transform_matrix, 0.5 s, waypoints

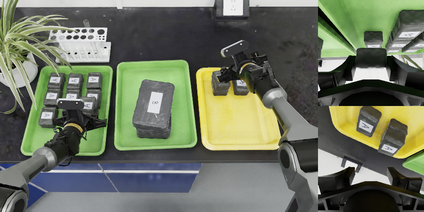R 541 -240 153, 73 4 -68, -32 90 -29, 72. L 378 260 100, 78 -1 -62, 2 100 2, 53. Camera -25 6 896, 48 1 -88, 2 -100 -1
right matrix: -0.604 -0.319 0.730 0.541 -0.431 0.902 0.037 -0.240 -0.670 -0.293 -0.682 0.153; gripper: 0.072
left matrix: -0.622 0.021 0.783 0.378 0.027 1.000 -0.006 0.260 -0.782 0.017 -0.623 0.100; gripper: 0.053

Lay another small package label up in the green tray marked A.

right matrix: -0.752 -0.230 0.618 0.532 -0.244 0.968 0.064 -0.254 -0.613 -0.103 -0.783 0.132
left matrix: -0.663 -0.015 0.748 0.369 -0.010 1.000 0.012 0.269 -0.748 0.000 -0.663 0.046; gripper: 0.012
